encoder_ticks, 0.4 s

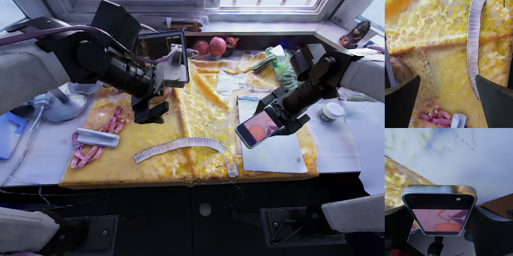R joints 4 96 70 -60 -9 62, 293 -251 85, 7 16 -98, -83 -53 -15, 81. L joints -31 99 89 -53 30 51, 313 75 170, 8 -63 -77, -100 -4 -7, 87. Camera 55 4 547, 44 -3 -90, -4 -100 2
2096,3142,2849,1370,1946,2749,81,1698,3172,3059,1443,2387,2632,87

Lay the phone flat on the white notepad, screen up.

1981,3156,2757,1409,2047,2649,40,1811,3262,3042,1370,2846,2933,87
